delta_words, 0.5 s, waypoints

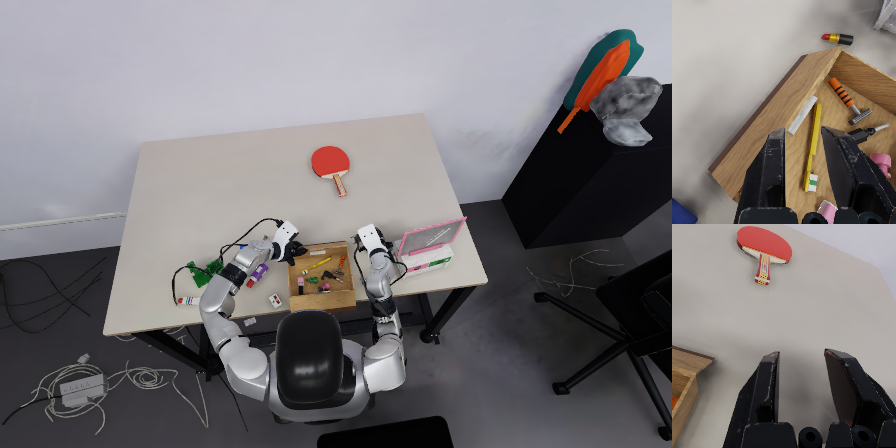R 97 924 556, -11 38 92, 90 -35 25, 30. L -111 946 516, 64 63 44, 65 -14 -74, 23. Camera 1051, -1 84 54, 100 1 0

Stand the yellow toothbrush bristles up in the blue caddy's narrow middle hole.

R right 0 open 1 L right 6 down 51 near 30 tipnear 5 cw 13 tipleft 22 close 1
